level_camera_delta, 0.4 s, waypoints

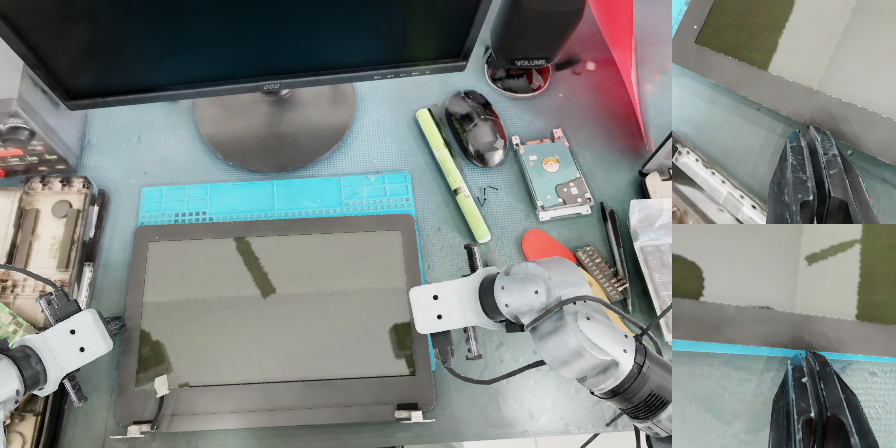R 117 626 138, -47 87 10, -16 -20 97, 0. L -264 627 116, 46 71 53, 47 32 -82, 0. Camera 639, 0 93 37, 100 0 0

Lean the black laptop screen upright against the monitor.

R480460490510487508500 L520460500513516502500
